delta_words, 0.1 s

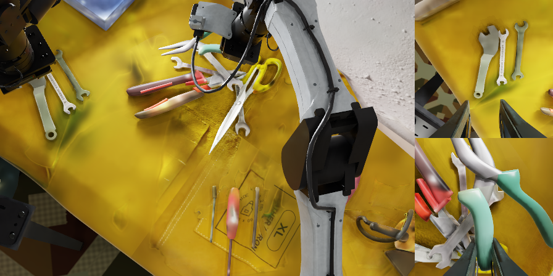R 156 779 401, -15 99 8, 20 -5 98, 16. L -197 715 296, -5 100 7, 84 1 54, 31. Camera 845, 14 95 27, 99 -14 0

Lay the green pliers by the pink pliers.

R right 7 up 67 away 6 tipaway 7 ccw 1 tipleft 2 close 16 L right 0 open 1
